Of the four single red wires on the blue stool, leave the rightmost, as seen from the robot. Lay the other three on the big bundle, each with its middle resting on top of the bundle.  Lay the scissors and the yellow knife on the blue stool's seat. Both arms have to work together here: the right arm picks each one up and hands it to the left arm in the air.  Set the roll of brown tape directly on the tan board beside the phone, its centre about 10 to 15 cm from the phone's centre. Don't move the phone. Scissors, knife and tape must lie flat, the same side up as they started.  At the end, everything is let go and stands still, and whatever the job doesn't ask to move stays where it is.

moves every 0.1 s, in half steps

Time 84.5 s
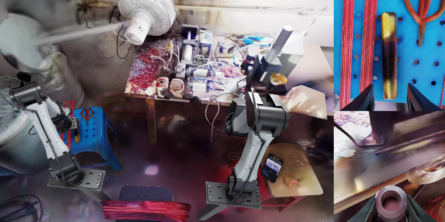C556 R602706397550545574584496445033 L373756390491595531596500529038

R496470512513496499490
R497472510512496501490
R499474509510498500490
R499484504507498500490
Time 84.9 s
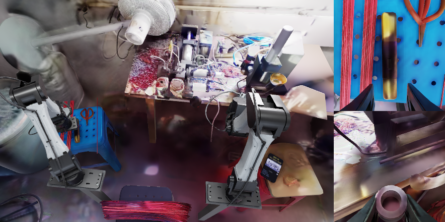C556 R601703399549541577585499447033 L373756390491595531596500529038

R500494503
hold
hold
R500504497
R500504497
R501504498
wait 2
R509514484493504503490
R517528470489510505490
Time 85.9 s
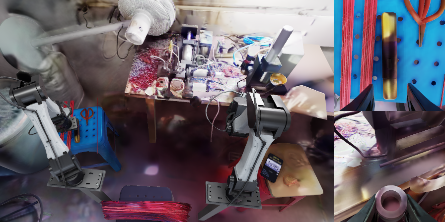C556 R602702398549541577585499447033 L373756390491595531596500529038

R537550445483520510490
R554568428477528515490
R583584419477540518490
R601596418476548520490
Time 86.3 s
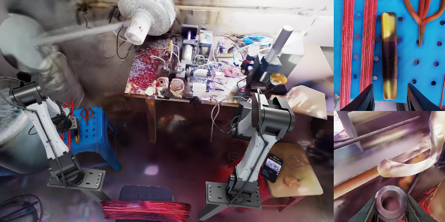C556 R612710389556550566577499436033 L373756390491595531596500529038

R612608420476554520490
R614610427477556518490
R617598436481556516490
R617594436483554513490
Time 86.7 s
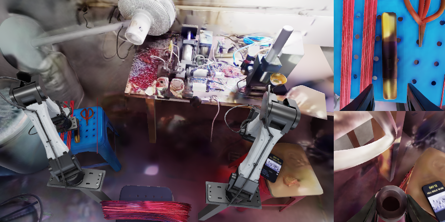C556 R631725379567560544556497418033 L373756390491595531596500529038

R616594431486554512490
R614600427486554512490
R611602425488554513490
R610600426491552513490
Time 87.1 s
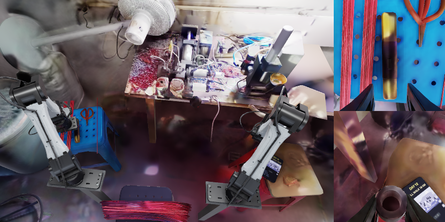C556 R652738370572565523533497406033 L373756390491595531596500529038

R608598425492552511490
R606600424495550511490
R602602423496548509490
R600602422497548510490
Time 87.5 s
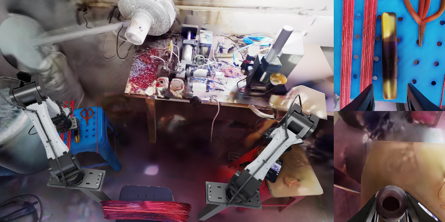C556 R673750361574567506508499400033 L373756390491595531596500529038

R591600425499544509490
R582594431501540508490
R555590441499532509490
R536588450499526509490
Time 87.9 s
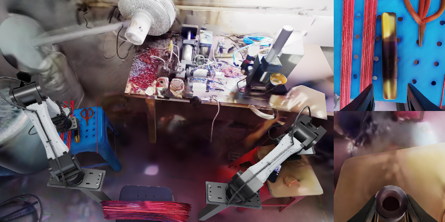C556 R689761353574567495490503401033 L373756390491595531596500529038

R510588463496516509490
R493590473494512508490
R481582479493508507490
R480572483493506507490
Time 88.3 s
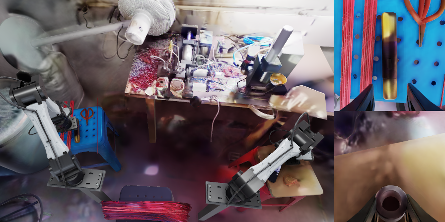C556 R691771350572569492486503401033 L373756390491595531596500529038

R482550484494506505490
R487532488495506504490
R488524489495506504490
R488522489495506504490
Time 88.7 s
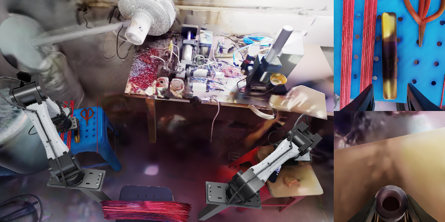C556 R691773350572569492486503401033 L373756390491595531596500529038

R487524488495506504516
R483526486495506504516
R483524486495504504514
R485520489495502504500
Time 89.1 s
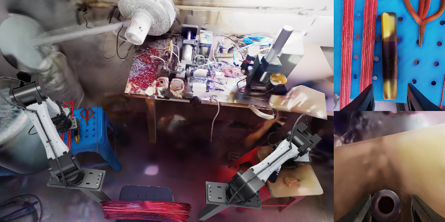C556 R690775348571569489484502401047 L373756390491595531596500529038

R491494496
R496470502
R496438505
R501408508
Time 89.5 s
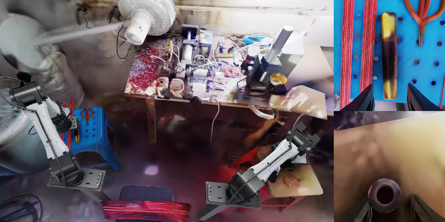C556 R686776346568572487483497401047 L373756390491595531596500529038

R507368517504500495500
R512346528507500490500
R506352526507500490500
R496370522506498492500
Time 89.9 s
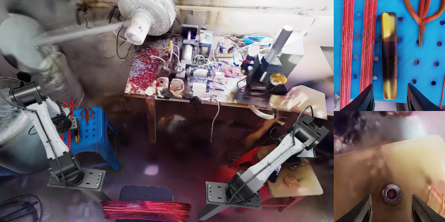C556 R686758348570570488483499401047 L373756390491595531596500529038

R492404511
R489426505
R495448504
R501458506
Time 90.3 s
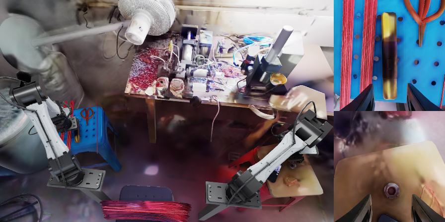C556 R683750348570570487483499401047 L373756390491595531596500529038

R504464508
R507466507
R509464509
R509464509
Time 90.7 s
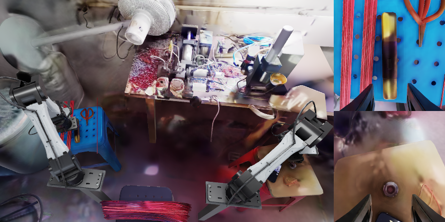C556 R683750348570571487483499401047 L373756390491595531596500529038

R510466510
R509476509
R504492505
hold
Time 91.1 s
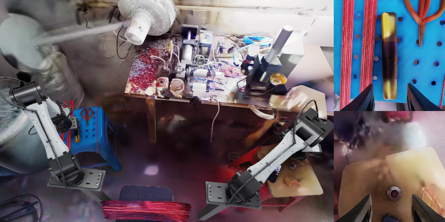C556 R685745349571569489483501401047 L373756390491595531596500529038

R497506500
R498506499
R497506498
R497506498
R498504499
hold
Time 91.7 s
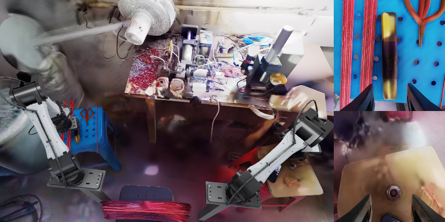C556 R684746349571569488483501401047 L373756390491595531596500529038

hold
hold
hold
hold
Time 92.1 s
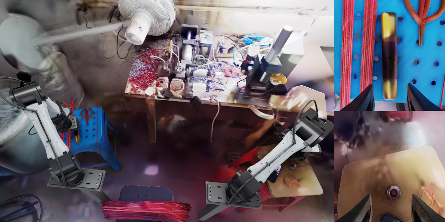C556 R684746349571569488483501401047 L373756390491595531596500529038

hold
hold
hold
hold
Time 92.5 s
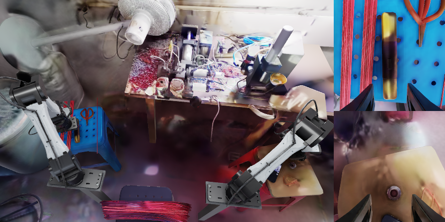C556 R684746349571569489483501401047 L373756390491595531596500529038

hold
hold
hold
hold
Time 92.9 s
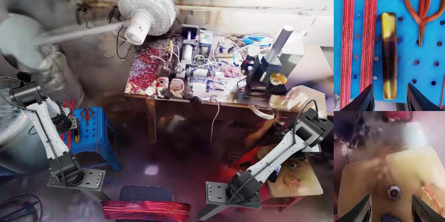C556 R684746349571569489483501401047 L373756390491595531596500529038

done
